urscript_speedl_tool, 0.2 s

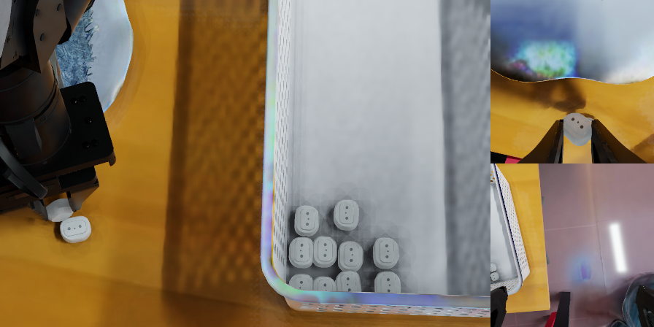R 324 470 162, 12 89 43, 96 0 -26, 90. L -141 742 239, 5 98 -20, 95 1 30, 19. Camera 770, 0 94 34, 100 0 0

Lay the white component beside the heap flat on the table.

speedl(in_tool([0.000, 0.000, 0.000, 0.00, 0.00, 0.00]), a=5) # right
rq_move(0) # right
speedl(in_tool([-0.010, 0.016, -0.051, -0.02, 0.59, 0.04]), a=5) # left
rq_move(214) # left
